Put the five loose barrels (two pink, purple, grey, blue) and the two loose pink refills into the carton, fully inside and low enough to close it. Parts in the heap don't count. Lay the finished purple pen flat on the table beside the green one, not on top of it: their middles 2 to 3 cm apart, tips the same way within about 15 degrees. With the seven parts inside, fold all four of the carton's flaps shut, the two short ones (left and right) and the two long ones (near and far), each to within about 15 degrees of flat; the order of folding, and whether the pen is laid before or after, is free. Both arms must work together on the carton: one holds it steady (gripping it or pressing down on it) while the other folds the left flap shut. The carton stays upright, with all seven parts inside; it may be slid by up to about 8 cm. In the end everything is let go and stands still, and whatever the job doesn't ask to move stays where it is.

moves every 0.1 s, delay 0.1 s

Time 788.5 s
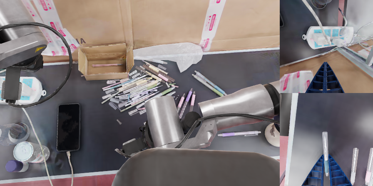C573 R518700269500600501460500592009e579610276 L414662317456590506410456494000e408572265

R499501499499499500492e495491504
R499501499500500500492
hold
hold
hold
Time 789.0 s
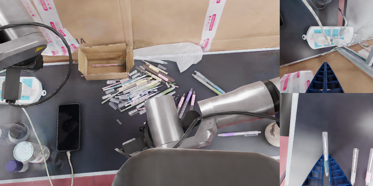C573 R518700269500600500460500592009e578607277 L414662317456590506410456494000e408572265

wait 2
R496488504501500501492
R493474509501501502492
R484458523504504505492
R478450534506507507492e500461506
R471456545506508509492e495464506
R467464554507508509492
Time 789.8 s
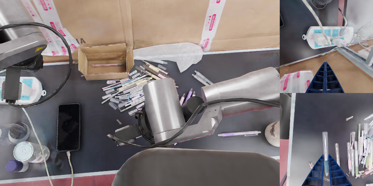C573 R511684278493600504467494594009e577598279 L414662317456590506410456494000e408572265

R464477557507509509492
R460485556506508509492
R460489556505508509492
R460488556505508509492
R460489555505508508492
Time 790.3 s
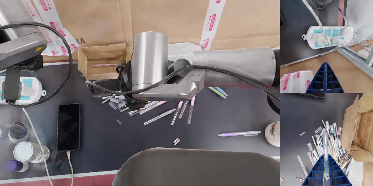C573 R493674307479597516483480597009e570594280 L414662317456590506410456494000e408572265

R460490555506508509492
R475493532503505506492
R491497510
R497499499
R498499499
